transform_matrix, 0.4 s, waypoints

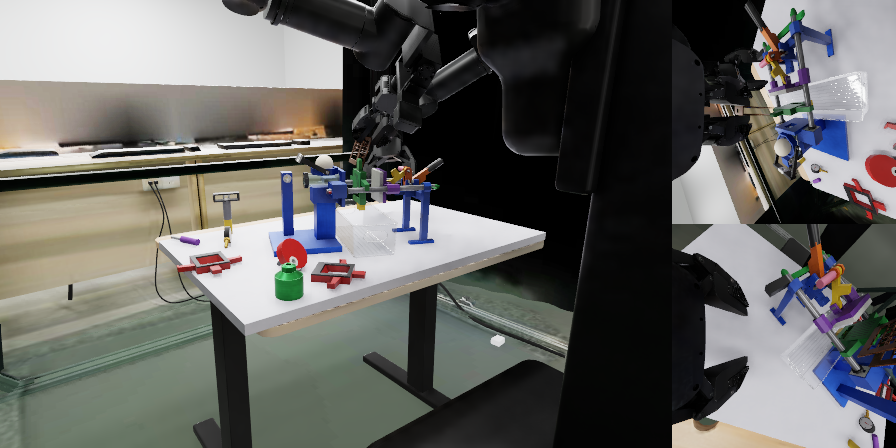R 474 -103 67, -34 29 -90, 86 49 -16, 76. L 386 49 237, 74 -6 -67, 35 89 30, 18. Camera -407 690 313, 79 -55 -26, -57 -82 0
right matrix: -0.395 0.855 -0.336 0.474 0.820 0.493 0.290 -0.103 0.414 -0.161 -0.896 0.067; gripper: 0.076
left matrix: -0.575 0.353 0.738 0.386 0.461 0.885 -0.065 0.049 -0.676 0.303 -0.672 0.237; gripper: 0.018

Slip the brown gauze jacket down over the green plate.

right matrix: -0.396 0.855 -0.335 0.474 0.820 0.494 0.290 -0.103 0.414 -0.159 -0.896 0.067
left matrix: -0.579 0.354 0.735 0.386 0.460 0.886 -0.064 0.049 -0.673 0.301 -0.675 0.230; gripper: 0.000
